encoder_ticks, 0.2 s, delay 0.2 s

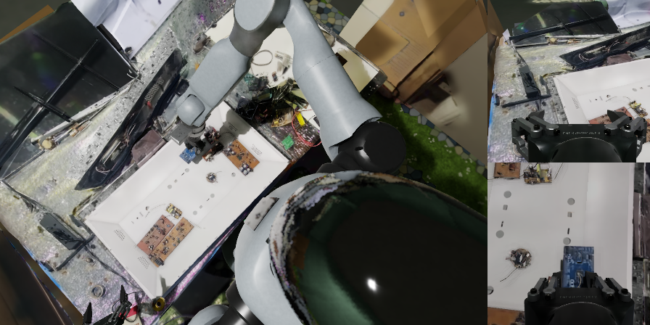R joints -147 -72 67 94 72 -22 -15, 428 -49 83, 4 26 -97, 100 0 5, 38. L joints 112 -69 -90 -114 -13 28 68, 292 459 223, 74 -31 -60, -38 -93 1, 102. Camera 101 35 1076, 14 -17 -97, -78 -63 0
377,1231,2810,3119,2870,1793,1880,38,3320,1268,1028,752,1905,2366,2822,102

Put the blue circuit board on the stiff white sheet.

412,1325,2783,3207,2879,1787,1932,31,3320,1268,1028,752,1905,2366,2822,102
